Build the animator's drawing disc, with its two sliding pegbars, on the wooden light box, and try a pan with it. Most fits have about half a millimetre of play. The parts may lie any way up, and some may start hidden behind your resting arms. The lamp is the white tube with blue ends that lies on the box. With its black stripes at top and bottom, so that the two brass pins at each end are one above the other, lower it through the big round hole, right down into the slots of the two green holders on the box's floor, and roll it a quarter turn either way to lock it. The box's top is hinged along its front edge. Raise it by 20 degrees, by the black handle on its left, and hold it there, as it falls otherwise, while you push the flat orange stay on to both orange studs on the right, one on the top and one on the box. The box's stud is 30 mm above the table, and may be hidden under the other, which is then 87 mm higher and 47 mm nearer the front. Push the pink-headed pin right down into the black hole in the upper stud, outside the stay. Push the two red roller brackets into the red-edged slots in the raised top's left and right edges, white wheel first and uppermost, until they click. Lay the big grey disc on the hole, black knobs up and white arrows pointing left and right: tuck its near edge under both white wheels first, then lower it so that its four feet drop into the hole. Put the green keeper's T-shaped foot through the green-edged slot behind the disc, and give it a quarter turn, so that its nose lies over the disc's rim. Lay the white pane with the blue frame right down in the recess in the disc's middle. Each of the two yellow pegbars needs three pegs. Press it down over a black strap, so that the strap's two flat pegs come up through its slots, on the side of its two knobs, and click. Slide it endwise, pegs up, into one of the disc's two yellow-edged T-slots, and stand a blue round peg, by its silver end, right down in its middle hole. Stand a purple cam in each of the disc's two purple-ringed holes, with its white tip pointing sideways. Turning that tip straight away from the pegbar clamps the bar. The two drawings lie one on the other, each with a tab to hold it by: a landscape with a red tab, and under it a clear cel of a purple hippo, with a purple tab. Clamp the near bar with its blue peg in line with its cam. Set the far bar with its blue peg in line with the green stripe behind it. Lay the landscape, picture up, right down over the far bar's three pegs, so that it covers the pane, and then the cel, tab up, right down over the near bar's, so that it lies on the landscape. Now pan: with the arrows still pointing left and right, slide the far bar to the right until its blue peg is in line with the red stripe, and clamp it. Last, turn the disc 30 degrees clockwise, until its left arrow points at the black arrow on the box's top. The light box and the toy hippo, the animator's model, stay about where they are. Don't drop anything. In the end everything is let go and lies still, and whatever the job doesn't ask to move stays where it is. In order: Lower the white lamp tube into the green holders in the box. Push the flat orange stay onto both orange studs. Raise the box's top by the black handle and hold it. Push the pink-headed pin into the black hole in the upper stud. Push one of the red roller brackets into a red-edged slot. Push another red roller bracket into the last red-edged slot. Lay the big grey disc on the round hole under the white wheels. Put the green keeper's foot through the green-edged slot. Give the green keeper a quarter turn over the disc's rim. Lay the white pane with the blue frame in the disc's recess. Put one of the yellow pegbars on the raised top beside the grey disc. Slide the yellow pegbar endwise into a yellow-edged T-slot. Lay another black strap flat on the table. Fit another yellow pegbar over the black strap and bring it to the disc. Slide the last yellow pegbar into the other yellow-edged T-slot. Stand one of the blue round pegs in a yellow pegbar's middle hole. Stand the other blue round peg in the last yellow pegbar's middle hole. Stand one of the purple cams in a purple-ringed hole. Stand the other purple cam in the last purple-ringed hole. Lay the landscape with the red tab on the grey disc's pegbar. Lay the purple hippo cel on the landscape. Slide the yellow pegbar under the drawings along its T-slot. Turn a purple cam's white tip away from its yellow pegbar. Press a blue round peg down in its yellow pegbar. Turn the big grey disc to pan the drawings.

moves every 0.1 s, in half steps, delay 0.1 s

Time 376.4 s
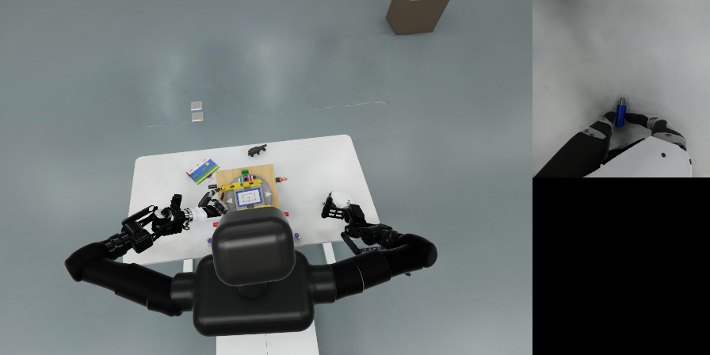C562 R567790368456589513525498597010e612705292 L456749362548493587539591486024e376699282

R501458504
R501458504
R501474504
R501490504
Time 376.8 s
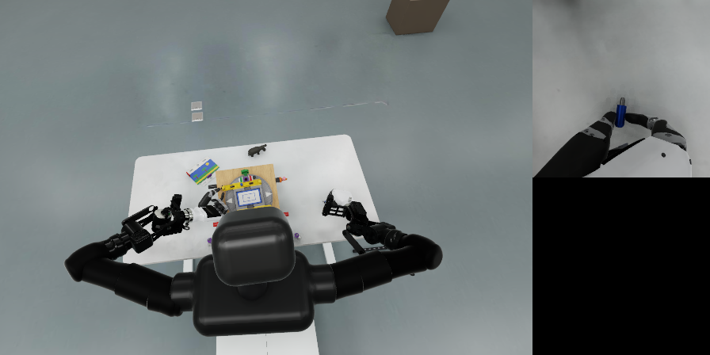C562 R567783368456589513525499597010e613701290 L456749362548493587539591486024e376699282

hold
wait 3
Re505522480
Re509546461
R508532471492502501494e506558452
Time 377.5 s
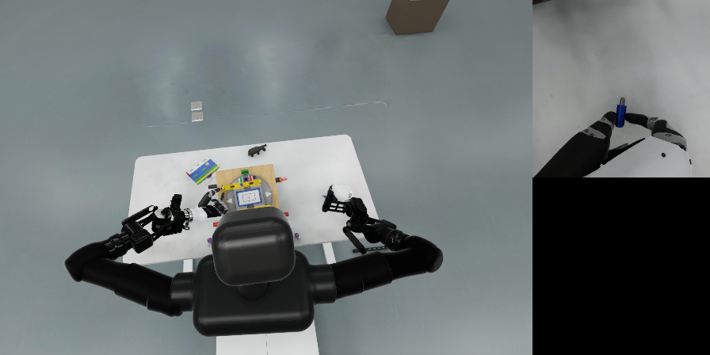C562 R566778372456588517524494597010e613703288 L456749362548493587539591486024e376699282

R509540465488502500494e502562452
R509542465486500496494e498568451
R510540467489500494494e493574449
R515542466489502494494e487578446
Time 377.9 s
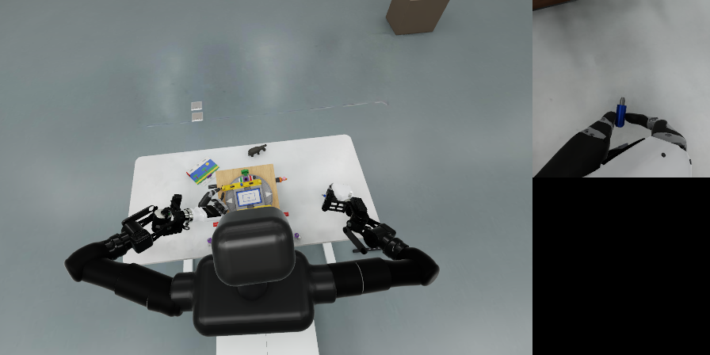C562 R565778372454587517524494597010e614714281 L456749362548493587539591486024e376699282

R518532472491502495494e481580443
R522512487497504496494e473588442
R521506493e463600441
R518514486496506499494e462588451
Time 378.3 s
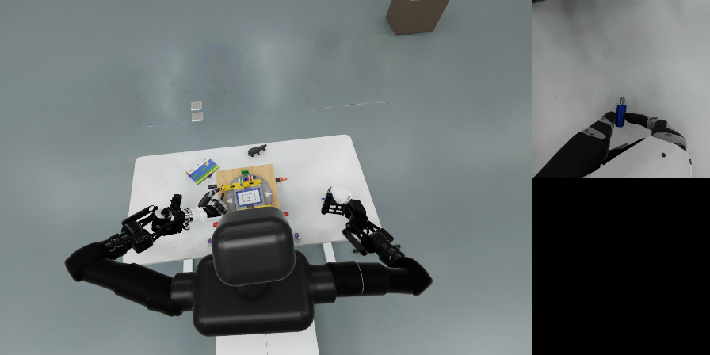C562 R565781369456589514523496597010e612723276 L456749362548493587539591486024e376699282

R516512488496506501494
R526496501501504496494
R531490506503504494494
R533490506503506492494
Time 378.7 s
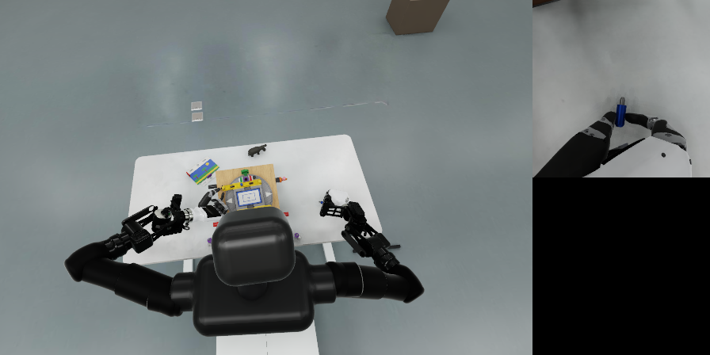C562 R564783367453588512523499597010e609731272 L456749362548493587539591486024e376699282

R525490507501506496494
R519486510
R515486510
R509492505
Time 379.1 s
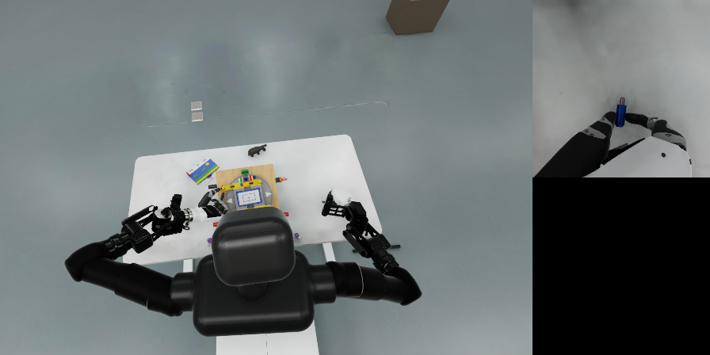C562 R566783367455589512525499597010e608733271 L456749362548493587539591486025e376699282

R506496503
R504496502
R502496502
hold
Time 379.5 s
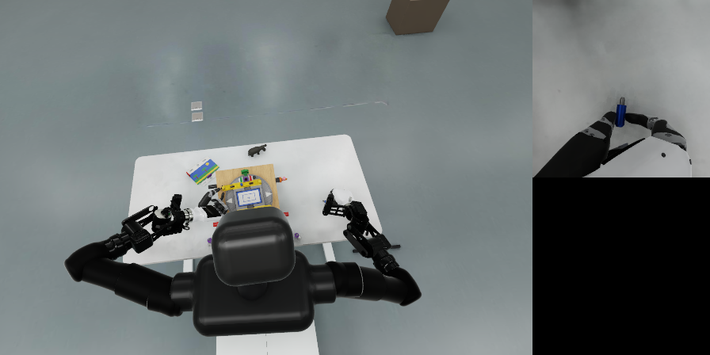C562 R567783368456589513525499597010e607733270 L456749362548493587539591486025e376699282

hold
hold
R492472499503500508494 L487500504511500511500
R484446496502500518494 L475500509521502523500
R477446489501502526494 L468500510525504525500
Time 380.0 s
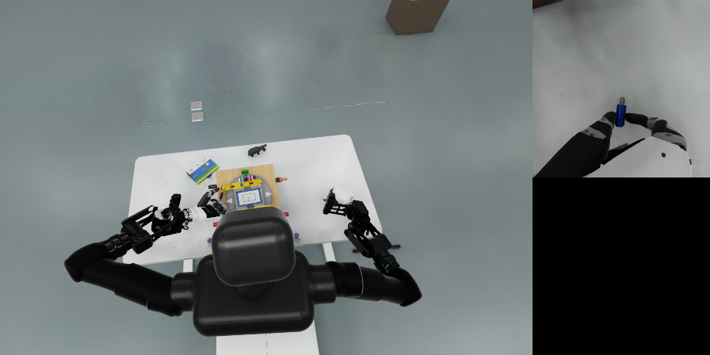C562 R566778368451586514526499597010e608732270 L454750362549491586534594491025e376699281

R473452488500502532494 L468498510527504526500
R472460486497502536494 L468500510527502526500
R471466488497504536494 L469500508525502525500
R471472488495504538494 L469502508523504525500
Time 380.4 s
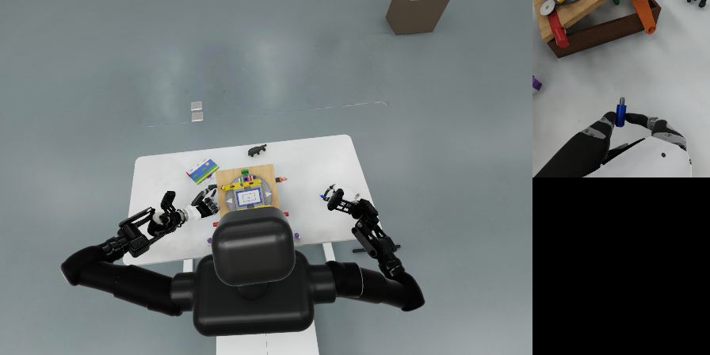C562 R561767366432572516527505596010e608731266 L447749365554484582515598510025e375698279

R471472488495504538494 L469502508523504527500
R475478491495506536494 L464502512523502527500
R475480491493506537494 L466500512525502527500
R475478493493506537494 L464502512525504527500
